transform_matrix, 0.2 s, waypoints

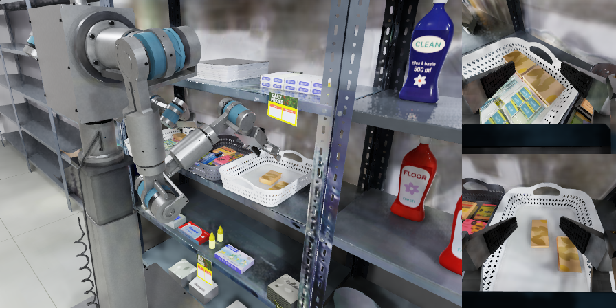R 521 -261 107, 74 12 -66, 17 -99 0, 79. L 516 213 95, 58 59 -56, 71 -70 -1, 84. Camera -352 -954 551, 65 67 -37, 72 -69 1
right matrix: 0.656 0.165 0.737 0.521 0.108 -0.986 0.125 -0.261 0.747 -0.002 -0.665 0.107; gripper: 0.079
left matrix: 0.400 0.710 0.579 0.516 0.396 -0.704 0.590 0.213 0.827 -0.007 -0.563 0.095; gripper: 0.084

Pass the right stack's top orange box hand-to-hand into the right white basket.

right matrix: 0.653 0.169 0.738 0.521 0.116 -0.986 0.123 -0.262 0.748 0.005 -0.663 0.105; gripper: 0.080
left matrix: 0.352 0.828 0.436 0.523 0.508 -0.560 0.655 0.209 0.786 -0.009 -0.618 0.061; gripper: 0.086
